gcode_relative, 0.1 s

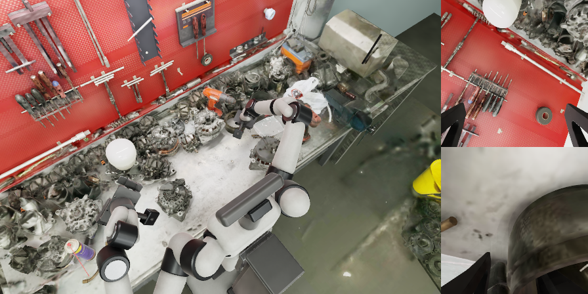R 449 -429 34, 12 -22 -97, 88 47 0, 39. L 279 253 454, 79 -1 -62, -32 85 -42, 89. Camera -135 204 1232, 40 -32 -86, -60 -80 2

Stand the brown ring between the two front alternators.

T1 G91 G1 X-0.2 Y0.4 Z0.0 A0.0 B0.0 C0.0 S40.0
